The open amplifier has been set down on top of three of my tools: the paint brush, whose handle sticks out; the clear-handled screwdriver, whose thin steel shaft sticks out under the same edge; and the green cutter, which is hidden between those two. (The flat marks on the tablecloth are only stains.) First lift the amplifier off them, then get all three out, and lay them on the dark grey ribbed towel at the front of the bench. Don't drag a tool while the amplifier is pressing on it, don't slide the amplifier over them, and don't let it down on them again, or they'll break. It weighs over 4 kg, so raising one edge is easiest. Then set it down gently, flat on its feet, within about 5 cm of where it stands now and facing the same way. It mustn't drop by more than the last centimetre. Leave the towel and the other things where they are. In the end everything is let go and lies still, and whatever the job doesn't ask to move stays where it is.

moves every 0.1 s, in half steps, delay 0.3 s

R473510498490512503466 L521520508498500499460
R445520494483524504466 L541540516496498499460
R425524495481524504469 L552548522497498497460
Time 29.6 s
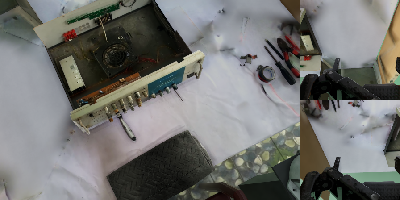C572 R600645350478587544409498459088e647601209 L399646257478588542410498457088e474602127

R429522496486520503479 L544540519499498497471
R436522495488518504488 L541536516499498497481
R454514497493512502500 L529526513498498499492
R451514499493512502500 L527526513
R444518496490516505500 L531530514498498499500
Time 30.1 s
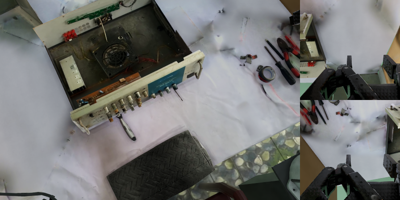C572 R584651348482592535403489479054e642594215 L409656261480590539410499456045e474601127

R427526494488518504500 L542540518
R451514499492512503500 L527526514
R454514497492512503500 L524522511499498497500
R445518494489516502500 L530526511
R427526494487518501500 L540536518496498499500
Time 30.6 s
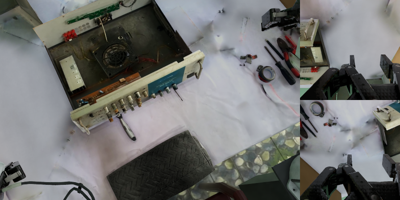C572 R571656347484594530401486491054e637588222 L417663264479590538411498455046e473600127

R451514500491512501500 L525524514
R457512501492512503500 L522522510
R445518494490516505500 L526524510499498497500
R426526493486518503500 L536534514
R450516502491512501500 L523522513
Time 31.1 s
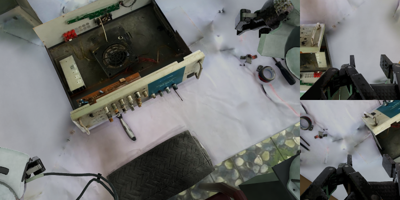C572 R558660346485596523402483507054e630582231 L424670267480591536411499454046e471597130

R454514502492512503500 L522520510498500499500
R446518495490516505500 L526522510496498499500
R426526491488518504500 L533530515
R451516500493512502500 L521520512
R454514502493512502500 L518518509499498497500
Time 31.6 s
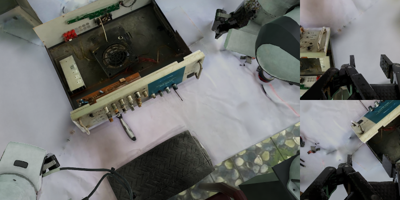C572 R544665344485598516404482521054e624578240 L430676269481592534412499453046e470595133

R446518496489518502500 L525522507
R426526493485518505500 L532530512497500497500
R432528498485520505500 L531528514497498497500
R438528495485522505500 L527526513
R445526492488518504500 L525520512498498499500
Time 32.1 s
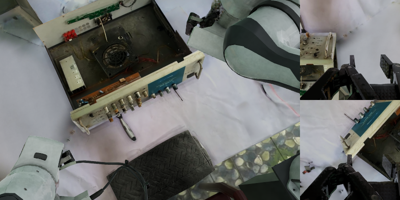C572 R527672343484598507409482538054e617576253 L437683272482593532412499452046e468590138

R448530495486520503500 L525524512496498499500
R451538494484524502500 L525526512495498496500
R457530494488516504500 L522518510
R465534497490518505500 L520516510498498499500
R469538492485526505500 L522518509498498499500
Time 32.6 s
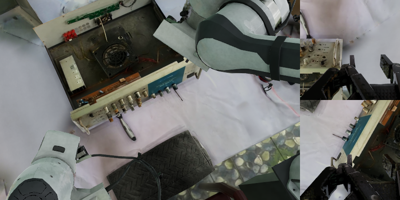C572 R513680340481598496420486558054e612576268 L443689274483594528413500450046e467585145

R472530489488516504500 L519516507
R478530496488516504500 L516514508497498497500
R482524495486522503500 L515512506
R482528491488516504500 L515514506
R484524496489516506500 L512512507497498497500
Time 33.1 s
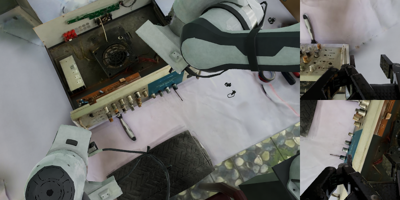C572 R507688339476597490432491573054e608578279 L447693276484595527414500449046e466582152

R490518494487518506500 L511510504
R490520494488516504500 L512508507
R494516500495510502500 L507504505
R492508499495510502500 L506504502498498499500
R493508495490514503500 L506506502
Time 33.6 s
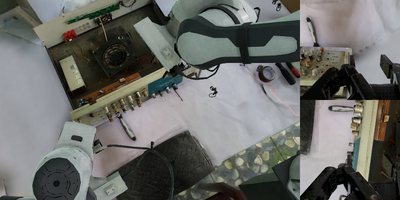C572 R503695337470594482445498583054e607579284 L451696277486596524414500448046e465580156

R493514495488516504500 L507508503496498499500
R494512498490514505500 L505506504
R494510498497506503500 L506504502496498499500
R495510496 L506504502495498496500
R496508499 L504502501
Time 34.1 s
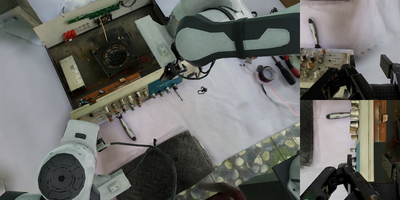C572 R502698336466591479455504589054e606580287 L452697277486596523415500447046e465579159

R497504501
hold
hold
hold
hold
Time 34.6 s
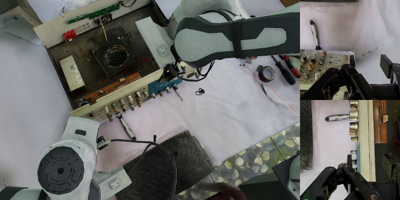C572 R501699336465591479455504589054e606581289 L452697278487597521416500446046e465579161

R491520496
R486536492
R481544493
R489526500
R491516501
R492516499
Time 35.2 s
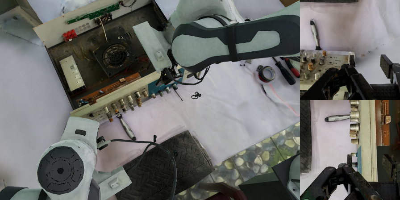C572 R499705334465591478455504589054e604582292 L453697278487597520415500447046e465579161

R493520497
R494518500
R496512500
R494512500
R494512500
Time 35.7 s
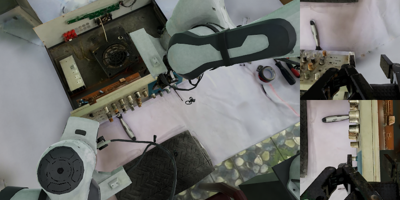C572 R497709334465591479455504589054e602584295 L453697278487597520415500447046e465579161

R494512500
R496506500503500499460
R499502502503500499460
R499500502500500500460
R501500503500500500460
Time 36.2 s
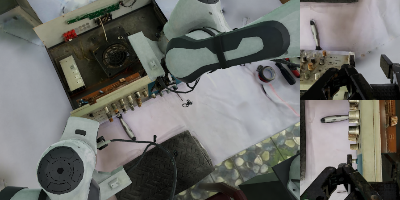C572 R496712333466591479455504589051e601586297 L453697278487597520415500447046e465579161

R501500503500500500468
R499498504500500500477
R497498507501502503482
R497498507501502503482
R497498507501502503482
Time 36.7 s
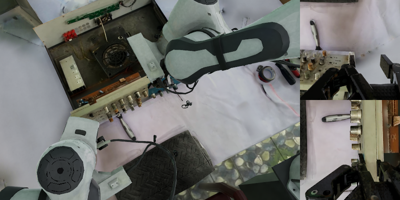C572 R496712333467592478455504589018e601586297 L453697278487597520415500447046e465579161

R497498507
R497498507
R497498507
R497498507
R497498507
R497498507
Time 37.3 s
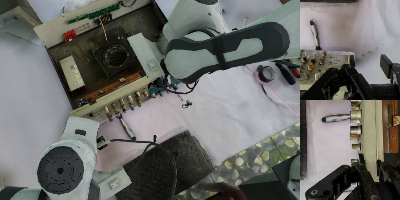C572 R496712333466592478455504589018e601586297 L453697278487597520415500447046e465579161

R497498507
R497498507
R497498507
R497498507
R497498507
R497498507
R497498507
R497498507
R497498507
R497498507
R497498507
R499498504
R500498500
R500496500
R499494502
R499488504498500499490
R498482506496500499490
R496474509493500497490
R494468510493500497490
R491458514493500497490
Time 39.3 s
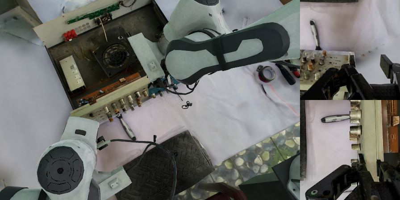C572 R496712333466591478456505589018e601586297 L453697278487597520415500447046e465579161

R488452515493500497490
R485442518491500496490
R482440519489500496490
R481438521489500496490 L520520510
R481438523489500496490 L541538522
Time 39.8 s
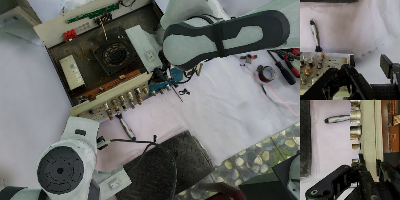C572 R496708335470591471456514589018e600587299 L453697278487597520415500447046e465578163

R481442521491500496490 L556550532
R482444519491502496490 L549548534498500499500
R481448516493502497490 L546544530
R483456511 L529526520
R482456513494500500490 L531528520
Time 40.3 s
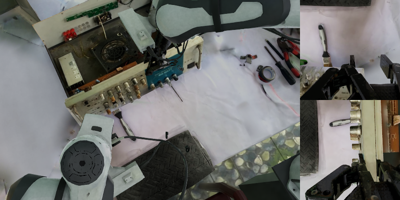C572 R494700339475589463456524587018e600589303 L462706282488597520415500447046e464576173

R482450514492502499490 L538534523
R481444516490502498490 L548544525
R480444520490502498490 L541544533499500497500
R480444520488500498490 L533542536
R482450514490500498490 L532534527
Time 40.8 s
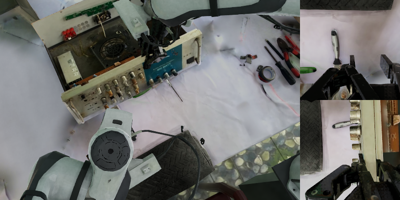C572 R493695343477588458458530585018e598592306 L472715287488598519415500447046e462576189

R481448516490502498490 L521534529
R481450516490502498490 L515532529500500500500
R482450514490502498490 L516528525
R482450514490500498490 L508524524
R484452513492500499490 L503518520500500500500
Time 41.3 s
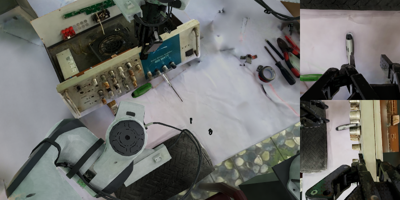C572 R491689347481585451459538583019e596596311 L478723294488598519415500447046e453579207

R482450514491502496490 L509520521
R486458508494502500490 L505516515
R487462506494502500490 L502512511
R488462504 L503510508
R487458506494502500490 L502512511498500499500
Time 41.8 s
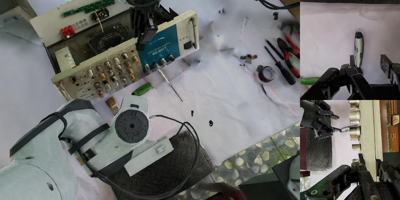C572 R488685351483583446460544580019e592602316 L478729300489598517415500447046e446583218

R487458506494502500490 L502514511
R487458506494502500490 L502512511
R487458506494502500490 L505512510
R490464503 L503508508
R492468499 L502506505
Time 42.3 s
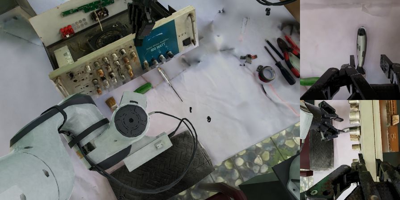C572 R487683353485581444461547579019e590606318 L478731302489598516415500447046e444585222

R493470497 L502504501
R493470497 L504504500
R493470497 L504502500
R493470497 L504502500
R493470495
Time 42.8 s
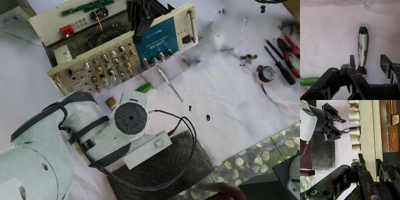C572 R487682354485581443461549578019e589608319 L478731303489598517415500447046e444586223

R494472493
R497476492
R497476492
R497476492
R497476492
R497476492
R497476492
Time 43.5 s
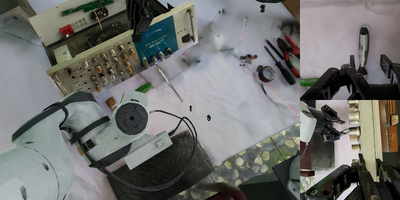C572 R487681354485581443462548579018e589608319 L479732303489598517415500447046e444586224

R497476492
R497476492
R497476492
R497476492
R497476492 L497522503498500499500
R497476492 L495542509497498497500
R497476492 L495548509
R497476492 L496536511498498499500
R497476492 L498518506
R497476492 L500516504
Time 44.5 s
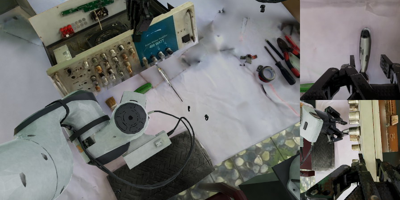C572 R487681354485581443462548579018e589608319 L478739304491599515416501446046e442589228

R497476492 L497510501500500500460
R497476492 L497502503501500498460
R497476492 L499496502500500500460
R497476492 L498498499500500500468
R497476492 L498498499500500500479
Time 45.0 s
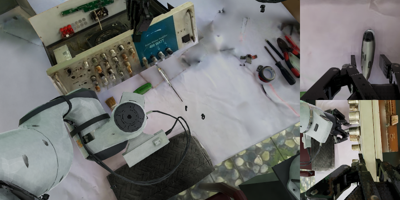C572 R487681354485581443462548579018e589608319 L477742305491599514416500446032e441593233

R497476492 L500498500500500500481
R497476492 L500498500500500500481
R497476492 L500498500500500500481
R497476492
R497476492
R497476492
R497476492
R497476492 L509474482
R497476492 L519452467
R497476492 L523436457
R497476492 L520442458
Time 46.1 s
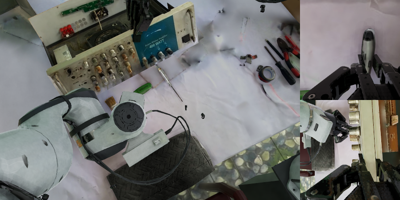C572 R487681354485581443462548579018e589608319 L478741304491599514416501446020e442591230

R497476492 L511472476
R497476492 L501494492
R497476492 L497506501
R497476492 L497504501
R497476492
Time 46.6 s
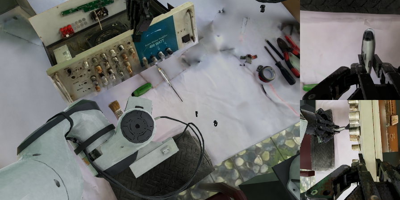C572 R487681354485581443462548579018e589608319 L482730297491598515416500446020e447583219

R497476492
R497476492
R497476492
R497476492
R497476492
R497476492
R497476492
R497476492
R497476492 L510498474500488500490
R497476492 L523496447500474500490
R497476492 L533492425499476502490
R497476492 L532490429500480500490
R497476492 L526494433500480500490
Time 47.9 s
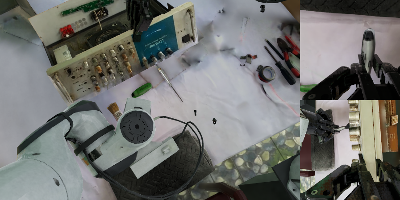C572 R487681354485581443462548579018e589608319 L484731292490599513422500438020e449582217

R497476492 L517498455501488498490
R497476492 L522496453500488500490
R497476492 L523496445498480499490
R497476492 L527496435498480499490
R497476492 L526496437502478501490
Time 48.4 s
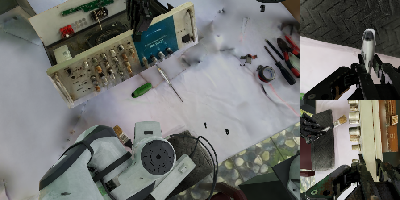C572 R487681354485581443462548579018e589608319 L490729278487598512432500427020e458578206

R497476492 L524502438500476500490
R497476492 L520504452498484499490
R497476492 L515510465500484500490
R497476492 L511518472500480500490
R497476492 L512524468498482499490
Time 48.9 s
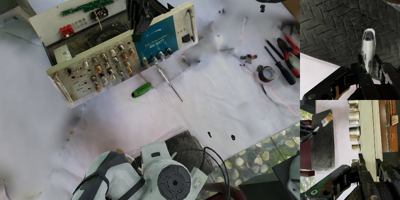C572 R487681354485581443462548579018e589608319 L497729262485599509447500415020e463577197

R497476492 L508514486498490499490
R497476492 L504512495500490500490
R497476492 L505516493500486500490
R497476492 L505518491500486500490
R497476492 L504516495500488500490
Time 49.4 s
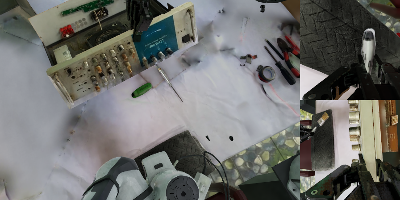C572 R487681354485581443462548579018e589608319 L498732258484598507459500409020e463577199

R497476492 L501510496500492500490
R497476492 L502512494
R497476492 L502512494
R497476492 L504514495
R497476492 L503508497
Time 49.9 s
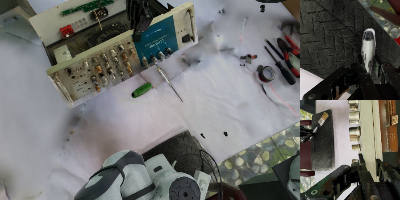C572 R487681354485581443462548579018e589608319 L499736256484598506467500405020e460578206

R497476492
R497476492
R497476492
R497476492
R497476492
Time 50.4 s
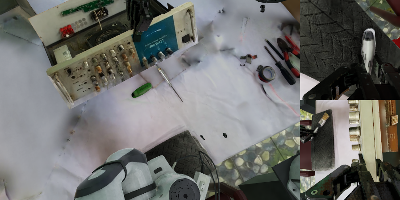C572 R487681354485581443462548579018e589608319 L499737255484598506468500405020e459579209

R497476492
R497476492
R497476492
R497476492
R497476492
R497476492
R497476492
R497476492 L500500500500500500521
R497476492 L502498501500500500521
R497476492 L502494501500500500521
R497476492 L502492501500500500519
R497476492 L499464502500500500509
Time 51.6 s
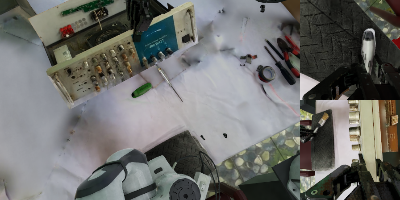C572 R487681354485581443462548579018e589608319 L499737255484598506468500405021e460579207

R497476492 L500440504
R497476492 L508440531503506503500e538488407
R497476492 L519460550504514506500e508498484
R497476492 L526480568502514505500
R497476492 L521496574502512505500
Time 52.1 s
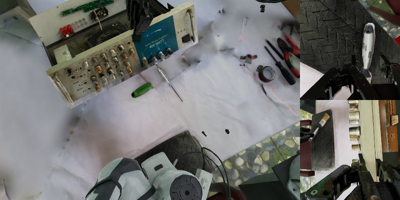C572 R487681354485581443462548579018e589608319 L500728258483598508465502406041e463577199

R497476492 L523502569504514506500
R497476492 L527504570506514507500
R497476492 L514504553503508503500
R497476492 L515504551503508503500
R497476492 L521502557504512506500
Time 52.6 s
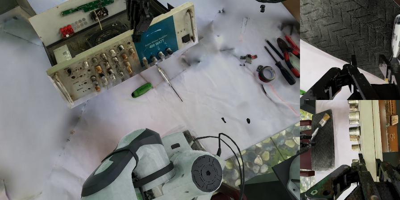C572 R487681354485581443462548579018e589608319 L506726275479597514453502412041e460579209

R497476492 L525506576506514507500
R497476492 L516510553503508503500
R497476492 L513508550505508504500
R497476492 L518502558506512507500
R497476492 L527504575506514507500
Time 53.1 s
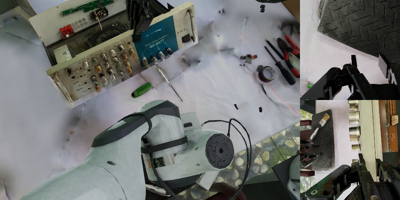C572 R487681354485581443462548579018e589608319 L511727289477596518445503417041e456586223

R497476492 L516510553501508503500
R497476492 L510508553503508503500
R497476492 L516504560504512506500e517524528
R497476492 L525506576506514507500e522534538
R497476492 L517508551502510505500
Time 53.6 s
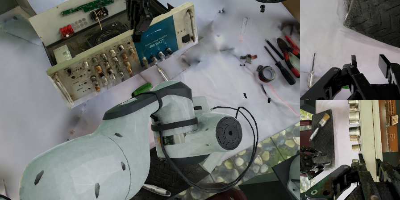C572 R487681354485581443462548579018e589608319 L515727302476594524436503423041e457592233

R497476492 L510508553504508506500
R497476492 L513506563504512506500
R497476492 L521508579506514507500
R497476492 L512510552503508503500
R497476492 L499510553505510504500
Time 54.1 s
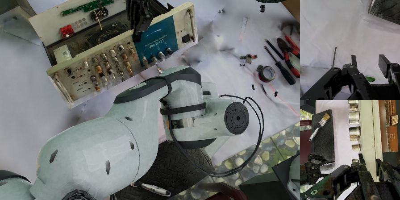C572 R487681354485581443462548579018e589608319 L521727317474592530428502431041e460598239

R497476492 L492508559506514507500
R497476492 L494514566506514507500
R497476492 L498514538503508503500
R497476492 L492508527503508503500
R497476492 L487504529505510504500
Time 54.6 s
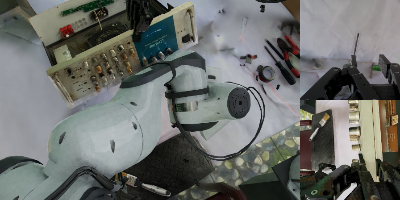C572 R487681354485581443462548579018e589608319 L521729332473589537421501439041e462604245

R497476492 L483510532505510504500
R497476492 L488512525503508503500
R497476492 L490510520503506503500
R497476492 L491506518
R497476492 L492508516
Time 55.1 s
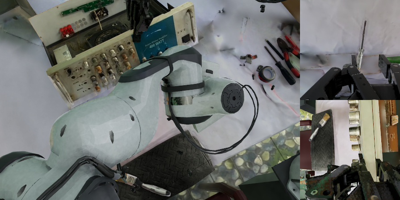C572 R487681354485581443462548579018e589608319 L519730338473587541416500445041e462607247

R497476492 L491508518
R497476492 L491508518
R497476492 L492508514
R497476492 L495506507
R497476492 L497506503
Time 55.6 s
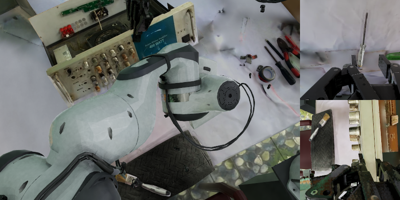C572 R487681354485581443462548579018e589608319 L517731341473587542416499446041e461608248

R497476492 L497504503
R497476492 L497504503
R497476492 L497504503
R497476492 L497504503
R497476492 L497504503
R497476492 L499504504
R497476492
R497476492
R497476492
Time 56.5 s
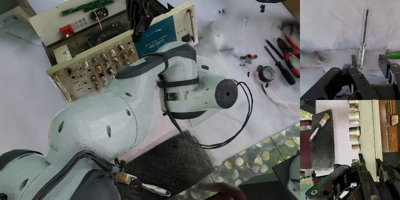C572 R487681354485581443462548579018e589608319 L517731342473587542415500447041e461610249

R497476492
R497476492
R497476492 L492522514
R497476492 L482542530
R497476492 L481550533
R497476492 L487538529
R497476492 L495516518
R497476492 L498512512
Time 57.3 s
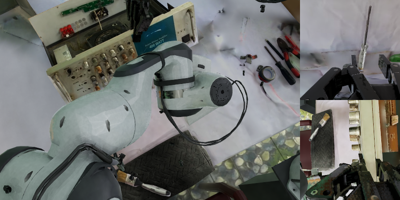C572 R487681354485581443462548579018e589608319 L514739346473587542416500446041e461613252

R497476492 L498508506500502500460
R497476492 L499502504500502500460
R497476492 L499498502500502500463
R497476492 L498498499500500500473
R497476492 L498498499500500500484
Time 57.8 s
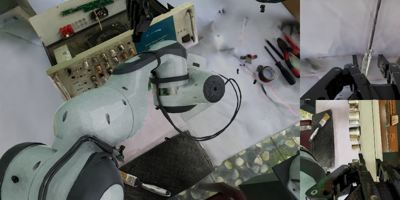C572 R487681354485581443462548579018e589608319 L513742349473587542415500447027e461618254

R497476492 L498498499500500500488
R497476492 L498498499500500500488
R497476492 L498498499500500500488
R497476492
R497476492
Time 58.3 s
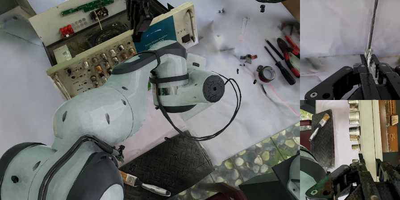C572 R487681354485581443462548579018e589608319 L513742349473586543415500447013e461616253

R497476492
R497476492
R497476492 L509476482
R497476492 L521452467
R497476492 L525436458
R497476492 L520440458
R497476492 L509474476
R497476492 L501494492
R497476492 L497506501
R497476492
